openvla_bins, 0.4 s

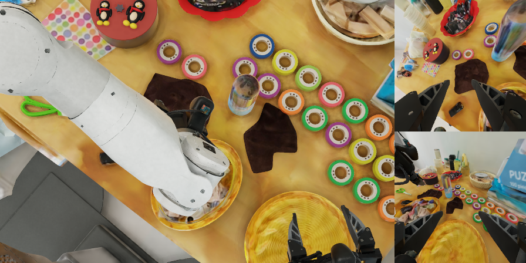R 206 149 1064, -14 -73 67, 99 -16 3, 82. L -47 -33 1136, -12 -39 91, 83 46 31, 48. Camera 1252, 0 -15 -99

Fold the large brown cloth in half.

128 128 128 128 128 128 254 109 131 120 109 146 123 220
